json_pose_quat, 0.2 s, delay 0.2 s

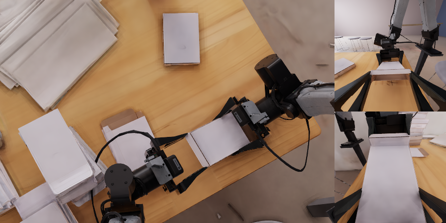R 304 -102 20, -1 95 -30, 100 0 -3, 86. L 307 -3 90, -2 -100 -9, -100 2 -2, 81. Camera 206 120 1264, 17 -11 -98, -52 -86 0
{"right": {"position": [0.304, -0.102, 0.020], "rotation": [0.427, -0.577, -0.564, -0.409], "gripper": 0.086}, "left": {"position": [0.307, -0.003, 0.090], "rotation": [0.475, 0.511, -0.535, 0.476], "gripper": 0.081}}

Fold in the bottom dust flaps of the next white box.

{"right": {"position": [0.305, -0.103, 0.019], "rotation": [0.415, -0.574, -0.573, -0.412], "gripper": 0.084}, "left": {"position": [0.306, -0.001, 0.080], "rotation": [0.477, 0.524, -0.528, 0.468], "gripper": 0.078}}
